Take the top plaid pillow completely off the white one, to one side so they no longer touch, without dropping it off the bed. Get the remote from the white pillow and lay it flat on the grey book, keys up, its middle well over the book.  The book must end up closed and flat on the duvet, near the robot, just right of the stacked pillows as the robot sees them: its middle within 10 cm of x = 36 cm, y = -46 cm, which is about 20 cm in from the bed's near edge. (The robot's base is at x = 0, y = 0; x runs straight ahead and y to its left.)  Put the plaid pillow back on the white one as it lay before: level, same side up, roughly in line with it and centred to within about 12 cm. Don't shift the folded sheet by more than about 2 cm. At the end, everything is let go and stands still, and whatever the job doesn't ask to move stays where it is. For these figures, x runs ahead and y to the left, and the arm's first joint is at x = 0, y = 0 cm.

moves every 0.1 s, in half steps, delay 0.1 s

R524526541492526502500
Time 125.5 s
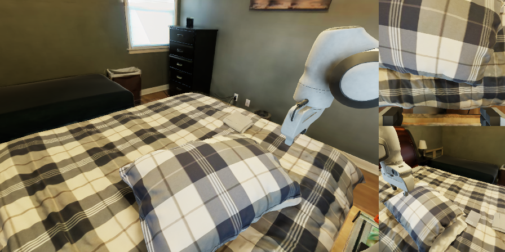C531 R587575363501600501576498565078e659487277

R545552581485550504500
R558572613479558508500
R547566605479556508500
R543558596481556505500
R548558599481556505500
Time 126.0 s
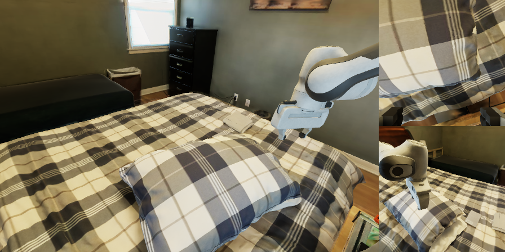C531 R599589384494599487597509523078e646482295

R549562603481556507500
R549562603481556507500
R548560601481556505500
R548560601481556505500
R546562601481556507500
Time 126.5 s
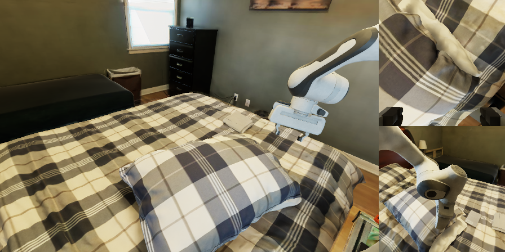C531 R613605410479595478594513468078e634485325

R546562601481556507500
R541566588481550507500
R534568578483544507500
R522574558485536506500
R515578546486530508500
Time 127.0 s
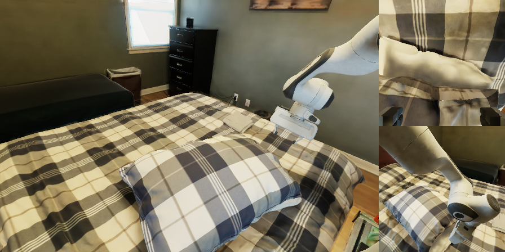C531 R625623432463590476568509427078e630500352

R504586528486524508500
R498590517488518508500
R491592505489514507500
R488592501489512507500
R492594500489510507500
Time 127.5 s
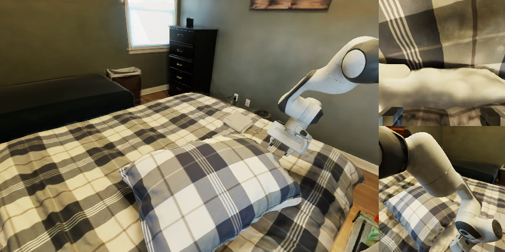C531 R625646436453584473552503415078e630517367

R492594502489510507500
R495554504495506505500
R497514505
R499488504
R500494500
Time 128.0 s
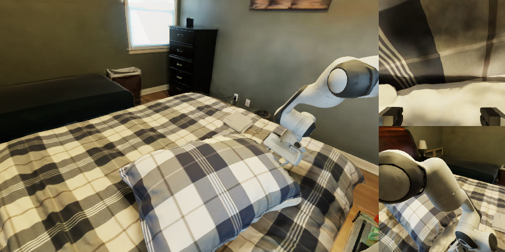C531 R624660436448581472548500412078e631528374

R501504496
hold
hold
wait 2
R480502489
R463502479
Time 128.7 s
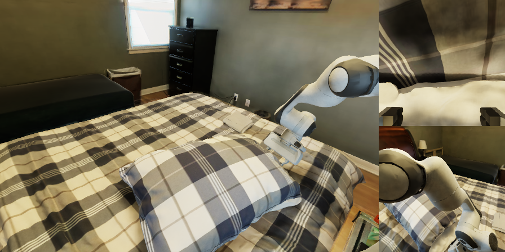C531 R623660436448581472548500412078e631527373

R444496470
R440490469
R439476465
R434468462
R430456471500500500500
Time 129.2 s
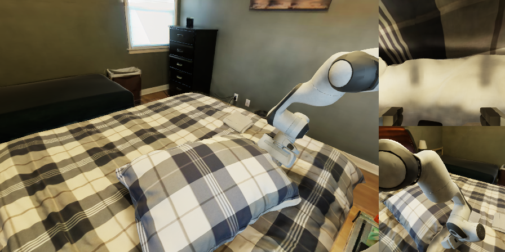C531 R609658428449581471548500412078e626523370

R433454483500498500500
R435462512500492500500
R436470532498486501500
R432474546498482501500
R432478546498482501500
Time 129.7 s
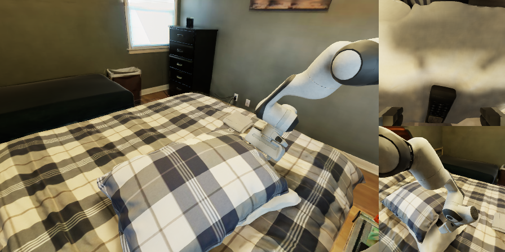C531 R592648429451581468555500417078e620518366

R431484544498484501500
R429482544498482501500
R429490542498482501500
R428496540499482498500
R426502539500480500500
